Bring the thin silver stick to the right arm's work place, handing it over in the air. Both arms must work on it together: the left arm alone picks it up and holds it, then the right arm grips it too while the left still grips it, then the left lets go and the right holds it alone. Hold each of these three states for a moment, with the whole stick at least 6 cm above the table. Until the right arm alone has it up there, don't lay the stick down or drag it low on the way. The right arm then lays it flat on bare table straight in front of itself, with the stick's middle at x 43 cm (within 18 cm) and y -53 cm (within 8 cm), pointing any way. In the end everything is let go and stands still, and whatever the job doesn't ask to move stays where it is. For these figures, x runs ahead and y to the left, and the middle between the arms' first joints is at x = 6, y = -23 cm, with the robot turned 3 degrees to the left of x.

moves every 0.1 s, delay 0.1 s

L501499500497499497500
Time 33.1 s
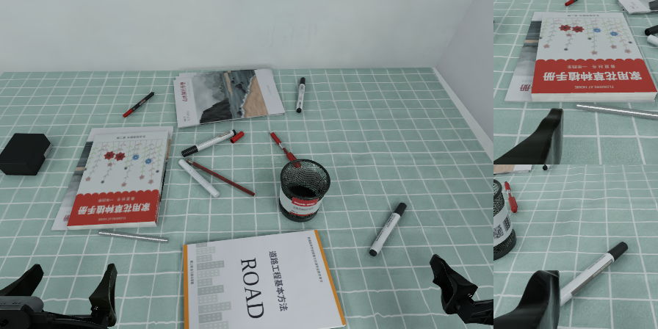C552 R581609294486535593599507512100 L440611290499533594600500501100

L501499501495498493500
L503497502489496487488
L504496504486495482488
L505495506482492478483
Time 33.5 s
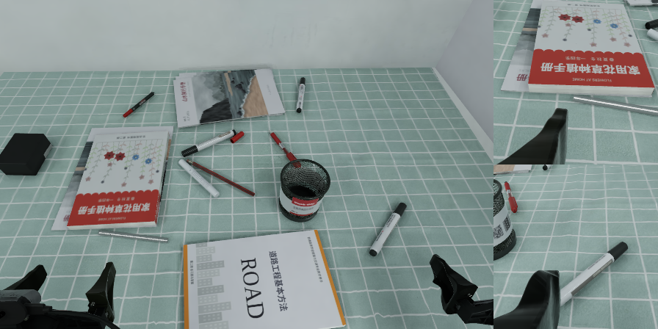C552 R581609294486535593599507512100 L440611290500540592600493503092

L506496507480490476489
L506497509479488476484
L507499511478487476489
L508501513477485478484
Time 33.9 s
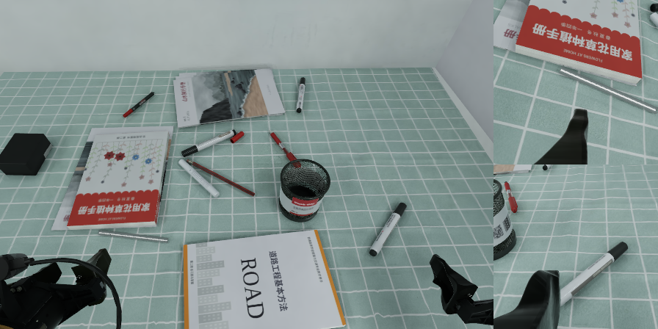C552 R581609294486535593599507512100 L441610292504558581594471517071

L508502514477484480489
L507504515477482483484
L507506516477481484489
L509509517477480485484
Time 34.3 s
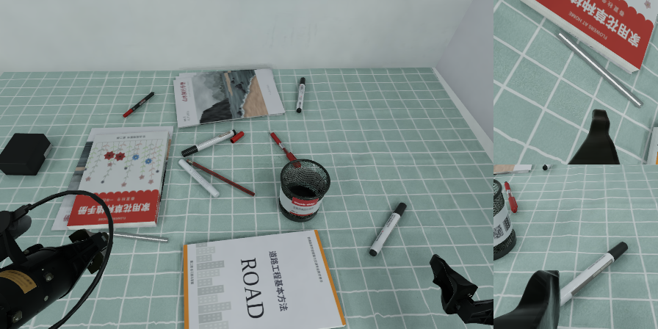C552 R581609294486535593599507512100 L444610297506576565580457542051

L509510518477479487489
L509513518476478489485
L510515518476478491489
L510519517476477493490
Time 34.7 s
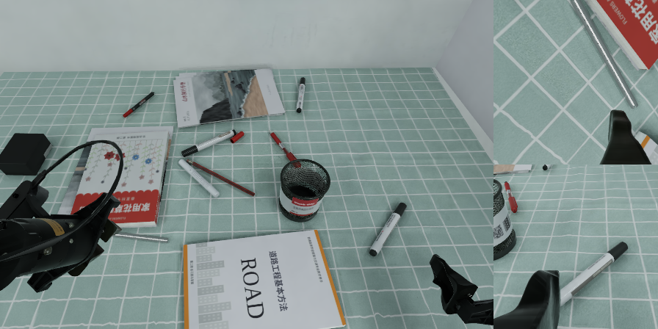C552 R581609294486535593599507512100 L447614303506589545560461570031

L511521517477477494495
L512524516477476497500
L512526515477475498500
L511526512479477500500
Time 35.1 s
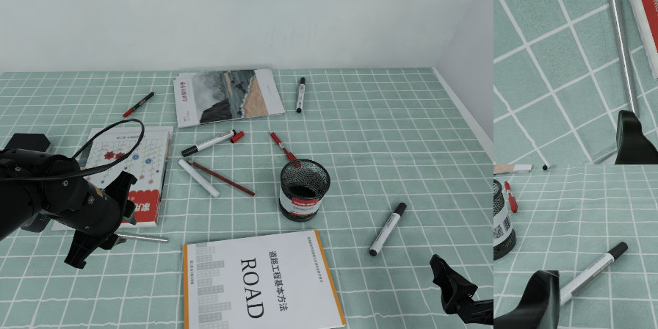C552 R581609294486535593599507512100 L450621310504598521537479591025

L510524509482479502500
L508519505486484502500
L506514503489488503500
L502508500493494502500
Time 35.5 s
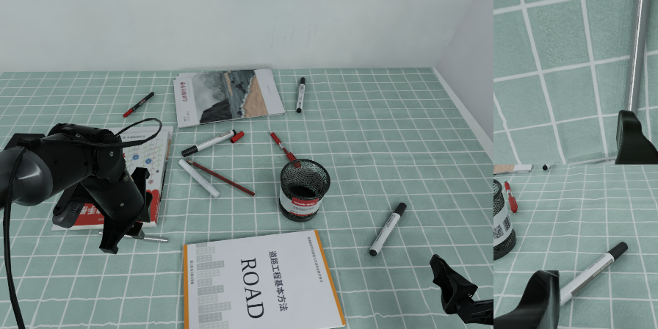C552 R581609294486535593599507512100 L454629314501600504515496599025

L501504499496497502500
L500502498
L500501498
L500501498
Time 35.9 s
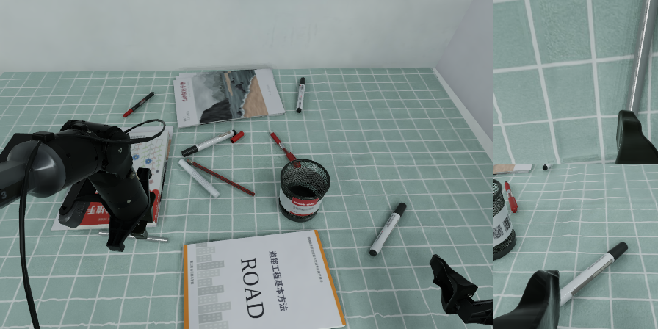C552 R581609294486535593599507512100 L454630314501600500511499599025

L500501498
L500501498
hold
hold
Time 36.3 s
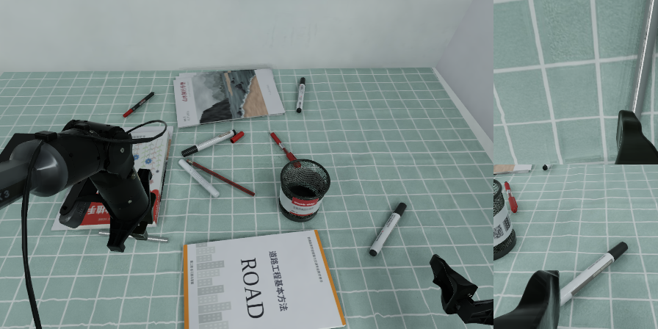C552 R581609294486535593599507512100 L454630314500600499511501599025

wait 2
L500503501
L501506501
L502508501500501499500
L502509502
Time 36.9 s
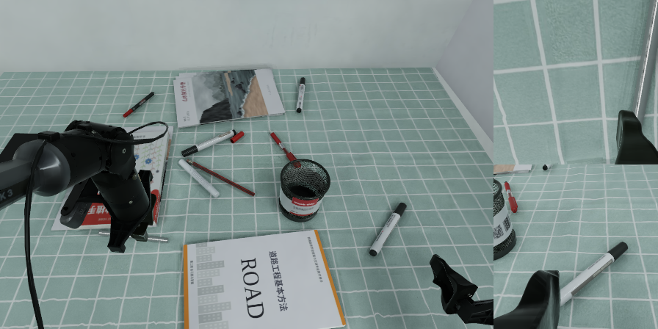C552 R581609294486535593599507512100 L454631313499600498511502599025

L502510501
L502511500
L501512500
L501511500
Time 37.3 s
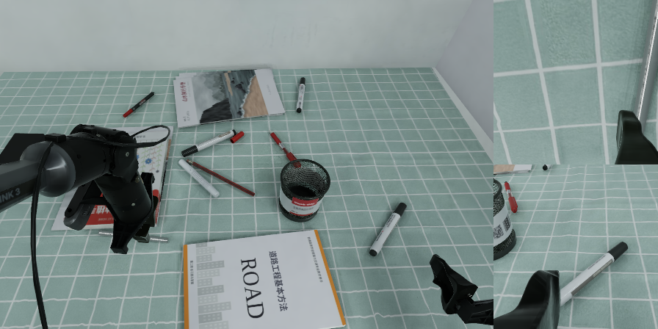C552 R581609294486535593599507512100 L454633314499600498512502599025

L501511500
L501511500
L501512499
L501512499
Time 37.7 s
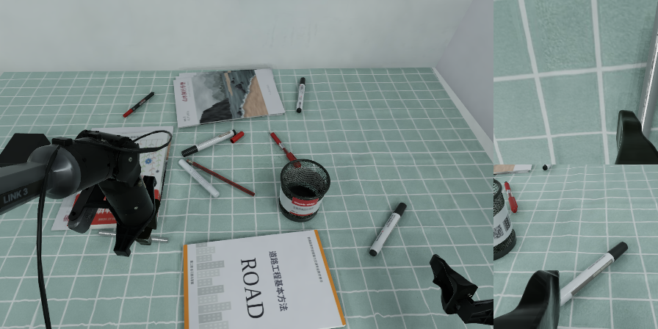C552 R581609294486535593599507512100 L454636314499600498512502599025

L501511499
L500511500
L500511500
L500512500
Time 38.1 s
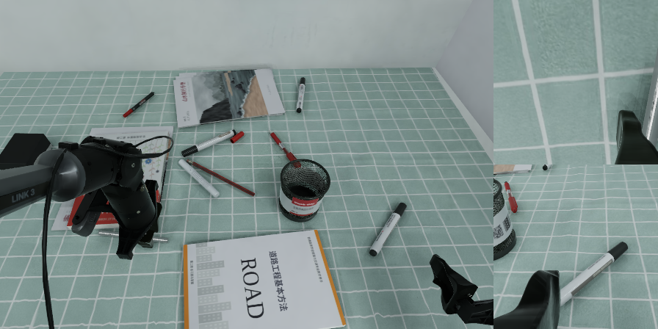C552 R581609294486535593599507512100 L455639314499600498512502599025

L500511499
L500511499
L500512499
L500500500
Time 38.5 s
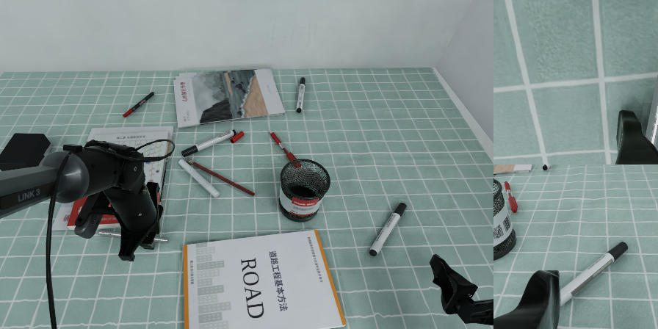C552 R581609294486535593599507512100 L455641314500600498512502599024

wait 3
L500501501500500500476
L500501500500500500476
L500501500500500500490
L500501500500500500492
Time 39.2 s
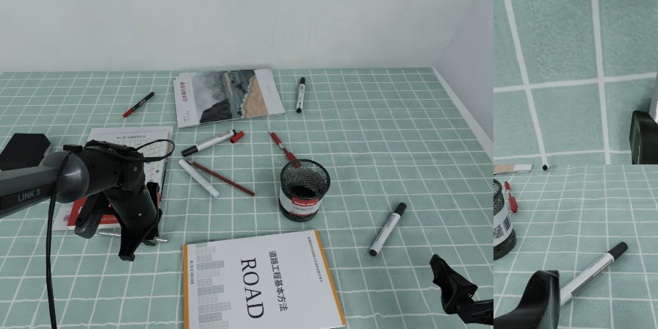C552 R581609294486535593599507512100 L455641314500600498512502599009

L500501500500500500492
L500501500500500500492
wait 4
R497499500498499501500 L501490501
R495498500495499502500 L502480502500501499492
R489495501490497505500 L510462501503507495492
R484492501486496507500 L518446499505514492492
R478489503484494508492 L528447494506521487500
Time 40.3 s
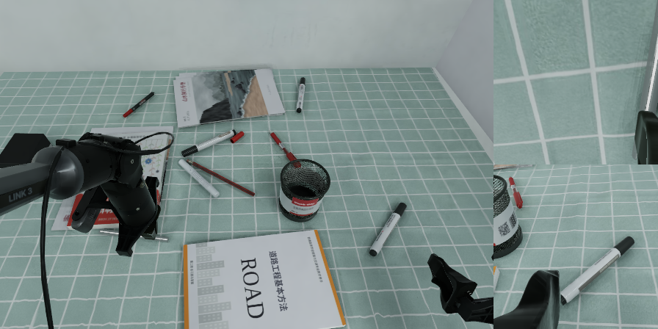C552 R579608294483540590598512513100 L456635315501600500516500599002

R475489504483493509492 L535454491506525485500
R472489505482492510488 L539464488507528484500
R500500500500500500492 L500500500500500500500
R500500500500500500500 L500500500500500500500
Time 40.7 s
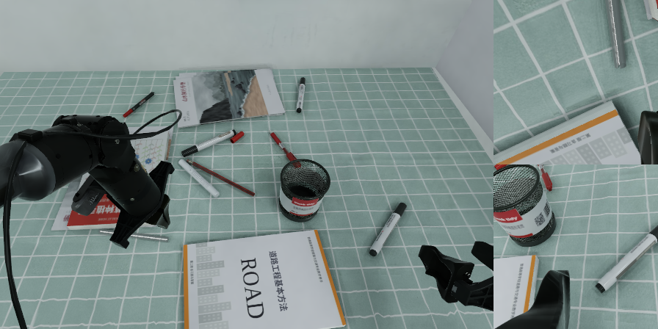C552 R572604295473553581596523517087 L465623313516599504538490592000

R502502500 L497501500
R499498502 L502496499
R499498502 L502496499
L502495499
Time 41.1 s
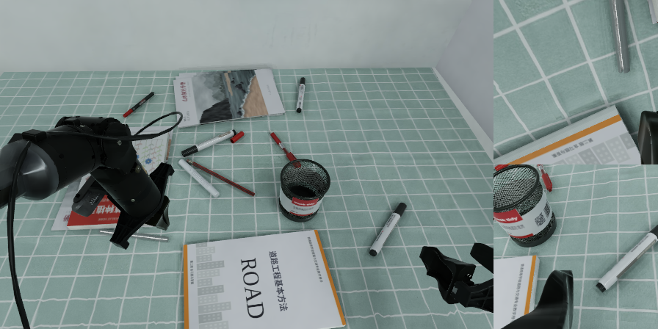C552 R572605294474552581596523516085 L464624313514599503537492593000

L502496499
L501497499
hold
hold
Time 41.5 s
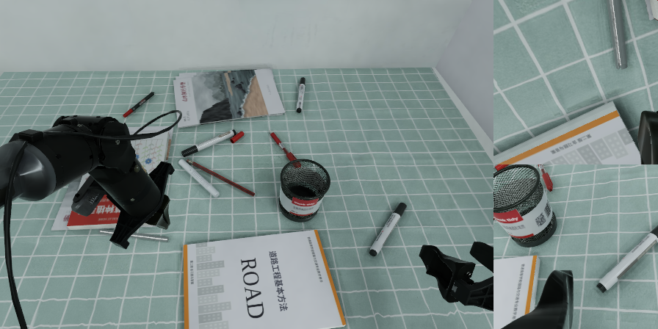C552 R572604295474553581596523516085 L464623313515599504537491592000

hold
hold
L497502501499498502522
L493505502498495503522
L486510503497490506515
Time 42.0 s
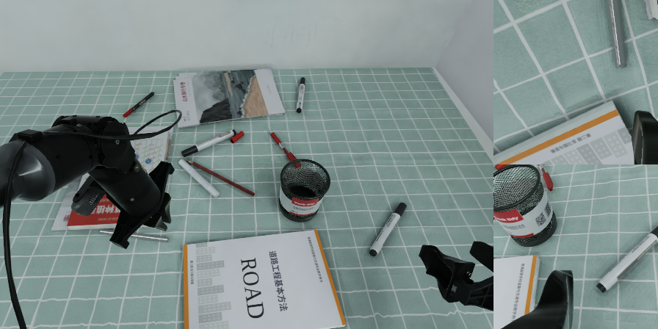C552 R572604295474553581596523516085 L464623313515599504536491593014

L480515504495486509500
L476517505495485510500
L476516505495485511500
L480512505497488509500
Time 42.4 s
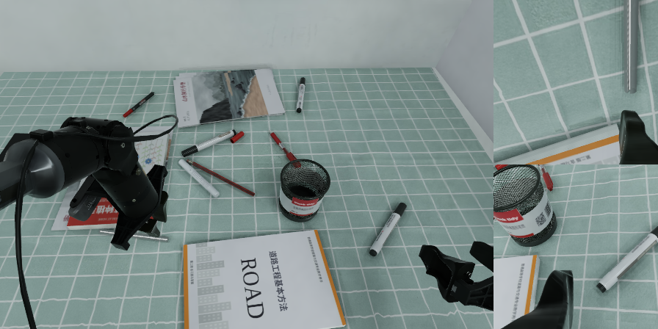C552 R572604295474553581596523516085 L460627314507600501525497597022

L483510504498490507500
L488506503499494505500
L492504503499496503500
L494503502499498502500
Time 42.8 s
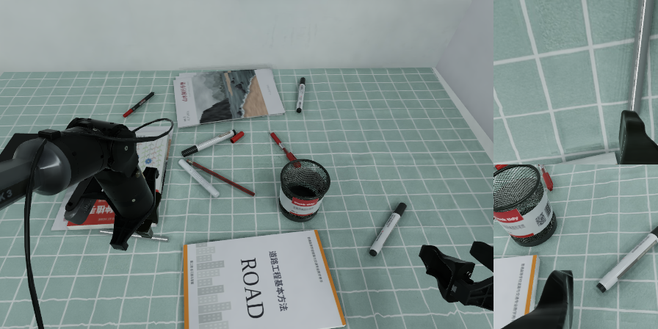C552 R572604295474553581596523516085 L457629314501600500517500599022

L495503502
L495502502
L495502502
L496502502
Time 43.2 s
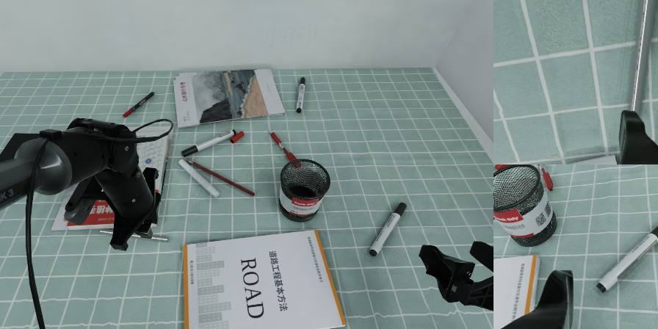C552 R572604295474553581596523516085 L456630314501600499516501599022

L497501502
hold
hold
hold
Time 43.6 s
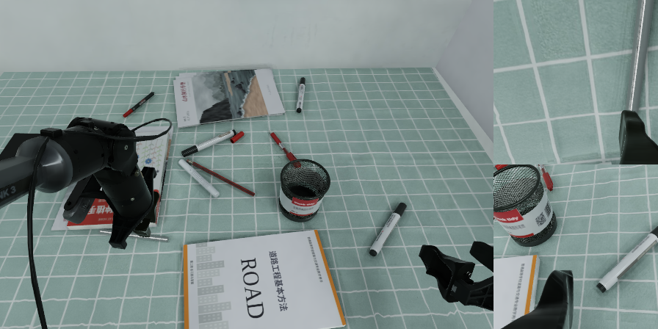C552 R572604295474553581596523516085 L455630315500600499515501599022

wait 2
L500503499
L500506498
L500508498500499500500
L499509498
L499511498
L500511499
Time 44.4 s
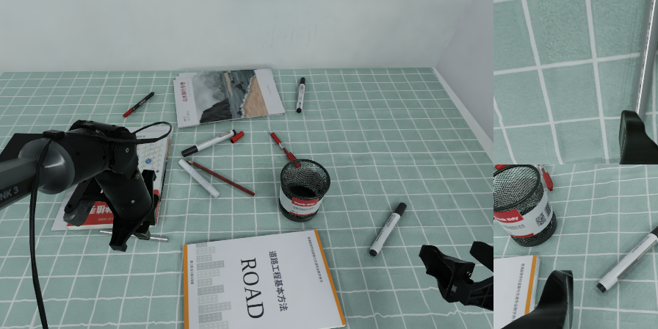C552 R572604295474553581596523516085 L455632314500600498515502599022

L500512499501499500500
L500511500
L500511500
L500511500
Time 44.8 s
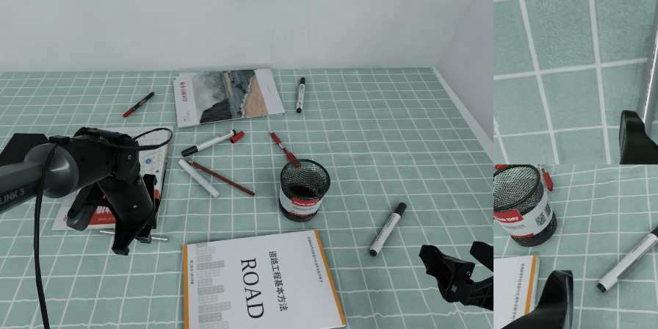C552 R572604295474553581596523516085 L455634314499600498514502599022

L500511500
L500511500
L500510499
L500510499
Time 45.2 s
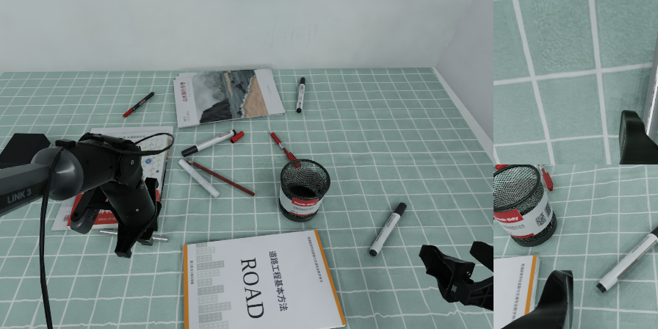C552 R572604295474553581596523516085 L455637314499600498514502599022

L500511499
L500512500
L500512500
L500512500
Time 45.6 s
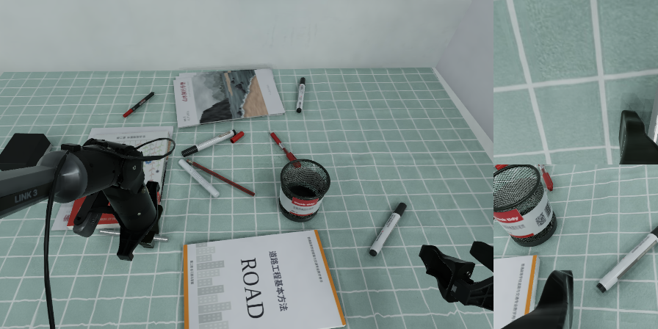C552 R572604295474553581596523516085 L455640314499600498514502599022

L500511499
L500500500
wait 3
L500502501500500500493
L500502500500500500493
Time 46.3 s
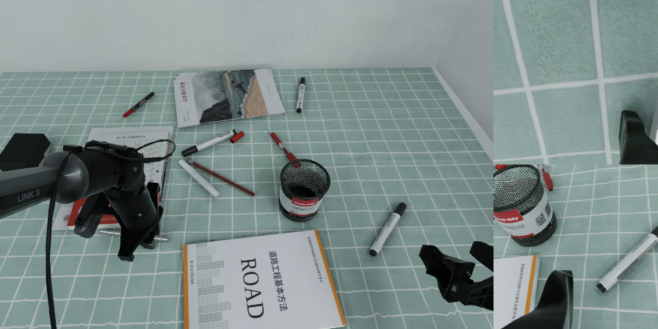C552 R572604295474553581596523516085 L455641314499600498514502599020

L500502499500500500481
L500502500500500500485
L500502499499500500492
L500502499499500500492
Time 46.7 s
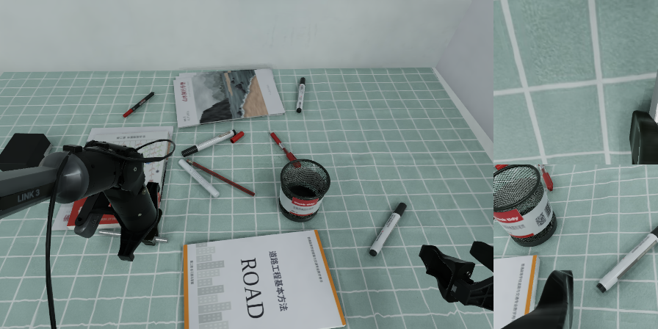C552 R572604295474553581596523516085 L455641314500600498514502599009

L500502499500500500492
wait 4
R498499500498499501500 L500499499
R495499501497499502500 L500496498
R491497502494498503500 L500491497
R487497502491497505500 L500485496
R482496502488496507500 L501474496501501499492
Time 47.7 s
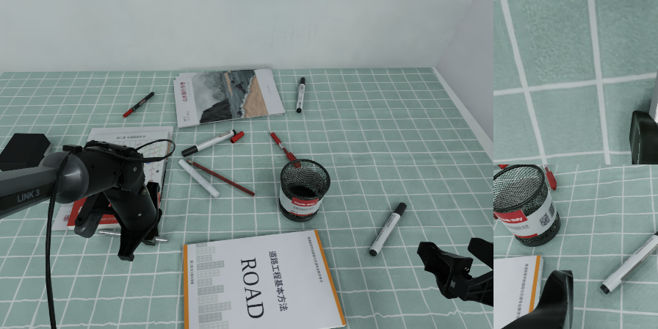C552 R570603296472555579596523518085 L455640314500600498514502599009

R480496502487495508500 L502465495501502499492
R478496502486495508492 L510455496503508495492
R477496503487494508492 L518449495505513492492
R476495504487494508491 L530452494506521487492
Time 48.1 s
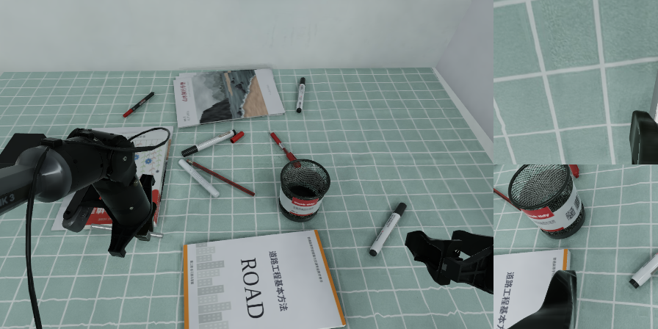C552 R564601297464562570593533518080 L455631313501600500517500599009

R475495504487493508495 L537458492507526484492
R474495504487493508493 L542466491507529483492
R474495504488493508495 L544470491508530482492
R474494505488493509493 L545473491509529482492
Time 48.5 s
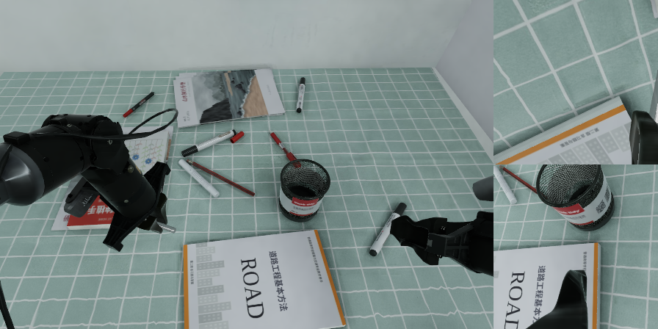C552 R557598300455567559589542519071 L465620311517598504541489591010

R473494505488492509495 L545475490510529482492
R472494506488492509493 L545476490512529481492
R472493506488492510495 L545477489513529481492
R472493507489492510493 L545478490514528481492
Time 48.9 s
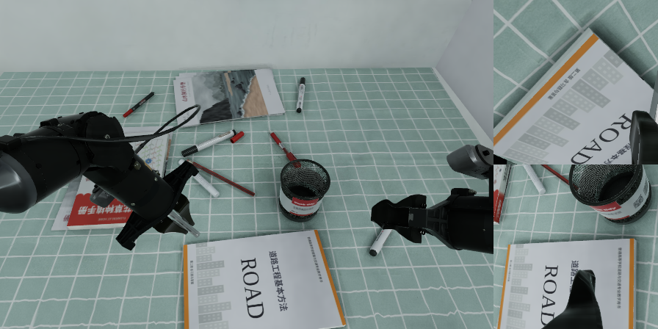C552 R549596303446569547583552519062 L478615308536593505563472572010

R472493506489492510495 L545478490516527481492
R472492507490492510494 L544478490517526481492
R471493508489492511500 L544477489518526480492
R471492508490491511495 L543476490520524480492
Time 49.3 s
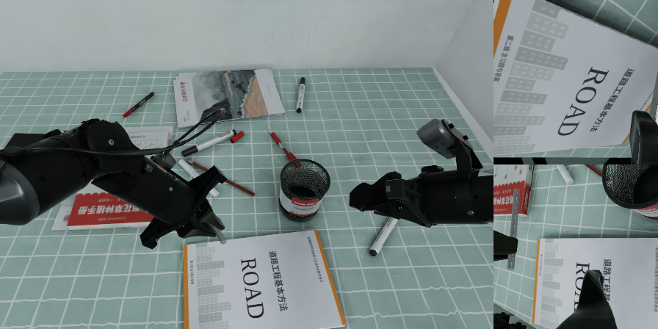C552 R541594308436569535577562518054 L491611305554584504573450546010

R471492508490491512500 L542476490521523480492
R471492508491491512500 L541476491523521480492
R471491508491491512500 L540476492525520480492
R474492508492492511500 L535478493524517482492
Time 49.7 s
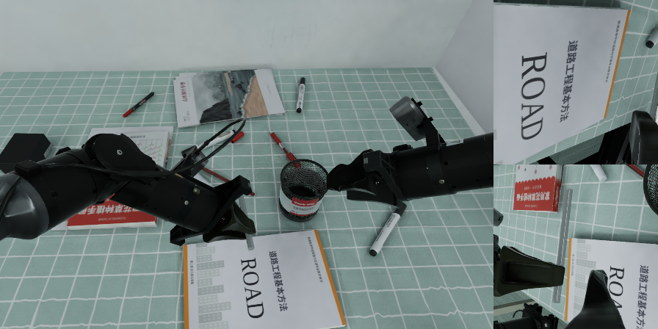C552 R532593313427564524568571516051 L504607302571571504569430515010

R477492507493493510500 L531479495523514484492
R482493503494494509500 L523482496518510488492
R486494500495495507500 L518486497515507490492
R491495497497496505500 L511489498509504494492
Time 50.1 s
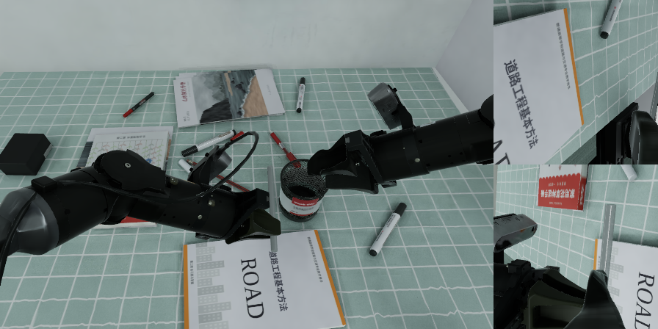C552 R526592317421559516561578514051 L512603301581559508559420489010

R494496495498497503500 L507490499505502496492
R496496494499497503500 L505491499503501497492
R496496494499498502500 L505491498502501497492
R497496494499498502500 L505491498502501497492
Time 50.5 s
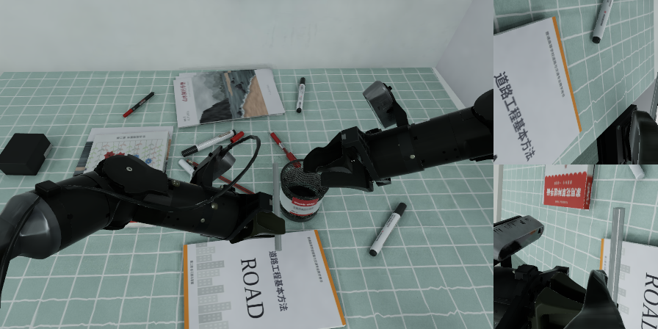C552 R525591318420558515559579514051 L513603301582557509557420485010

R497497494498498502500 L504492498502501497492
R498497495499498502500 L503493499
R498497496 L502494499
R499498498 L501496499
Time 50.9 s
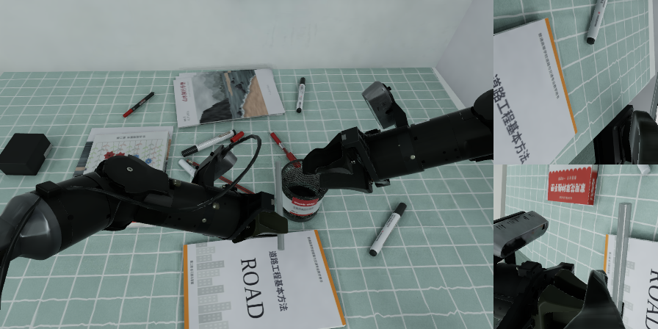C552 R524591317418556513558580514051 L514602301583555509556419484010

L500497499
hold
hold
hold
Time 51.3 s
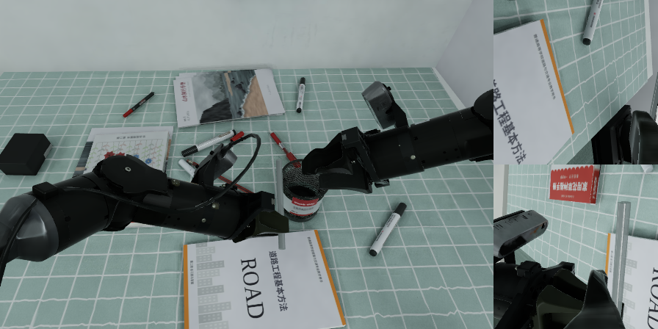C552 R524591316418556512557581514051 L514601301583554510555418483010

hold
R490504502500500500489
R482508504500500500489
R478510507501500500495
R486509509
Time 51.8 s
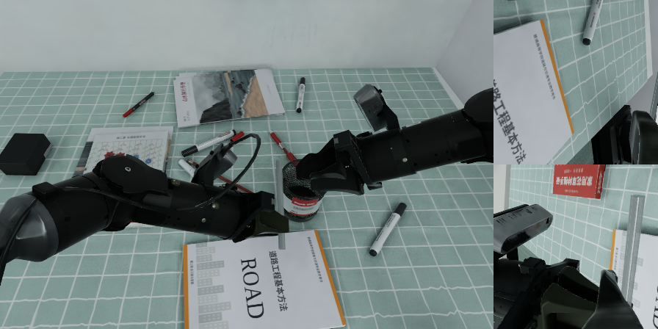C552 R520592315418556510557581515040 L514601301583554510555418483010

R489509510501502499490
R491508510501502499490
R490508508501501499494
R491508507
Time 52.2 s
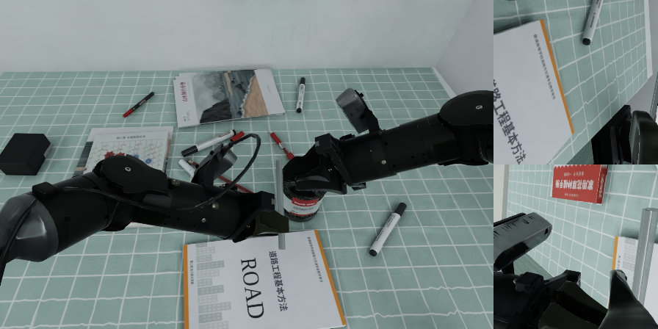C552 R516594317418556511557581516031 L514601301583554510555418483010

R492507507
R493507508
R493507508
R493507507
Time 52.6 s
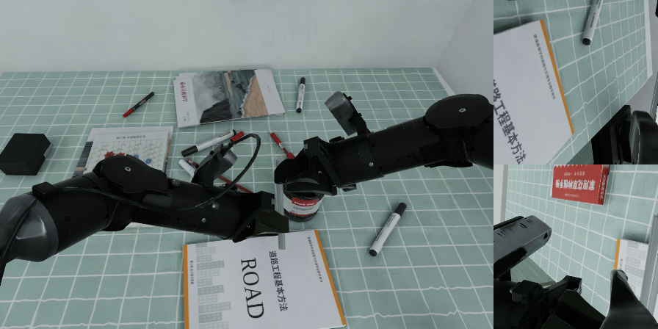C552 R513596317418556511557581516031 L514601301583554510555418483010

R496505506501502499469
R498504506501501499469
R500503506500501499484
R500502505500501500491
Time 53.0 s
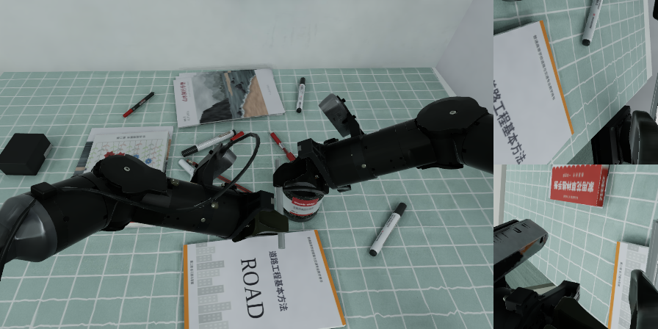C552 R512597318418556511557580516010 L514600301583554510555418483010

R500502505500501500491
R500502504500501499491
R500501504
R500501503
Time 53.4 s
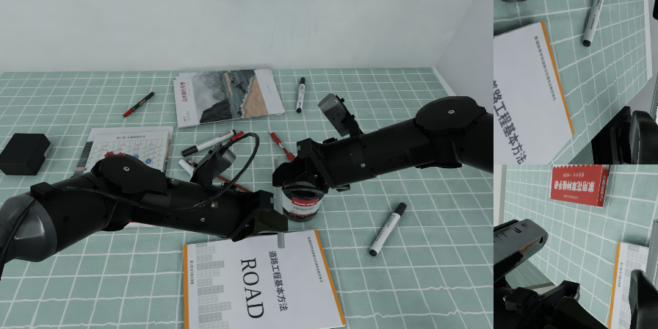C552 R512597318418556511557580517010 L514601301583554510555418483010

R501501503
R501501502 L501500498
L501500498
L501500499
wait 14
